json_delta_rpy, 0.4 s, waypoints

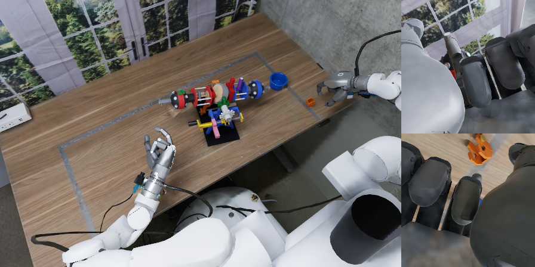R 320 -546 102, 1 -1 -100, -96 28 -1, 42, tips -62 -128 237, -60 -180 238, -24 -130 145, -1 -129 144, 15 -131 138. L 497 161 218, 98 4 19, -6 -86 51, 33, tips -56 148 222, -57 189 221, -26 152 124, -7 162 127, 13 158 114. Camera -15 290 1093, 42 -27 -87, -54 -84 0

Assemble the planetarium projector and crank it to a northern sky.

{"right": {"position": {"x": -7.7, "y": -6.6, "z": -4.8}, "rotation": {"roll": 0.0, "pitch": 0.1, "yaw": -0.1}, "grip": 0.47, "thumb": {"thumb_x": 0.1, "thumb_y": -0.1, "thumb_z": 0.0}, "index": {"index_x": 0.1, "index_y": 0.2, "index_z": 0.0}, "ring": {"ring_x": 0.0, "ring_y": 0.1, "ring_z": 0.1}, "little": {"little_x": 0.0, "little_y": 0.0, "little_z": -0.1}}, "left": {"position": {"x": 1.9, "y": 6.9, "z": -6.9}, "rotation": {"roll": -0.6, "pitch": -0.9, "yaw": 0.5}, "grip": 0.36, "thumb": {"thumb_x": 0.5, "thumb_y": 1.3, "thumb_z": -0.3}, "index": {"index_x": 0.5, "index_y": -1.1, "index_z": -0.2}, "middle": {"middle_x": 0.0, "middle_y": 0.0, "middle_z": 0.1}}}
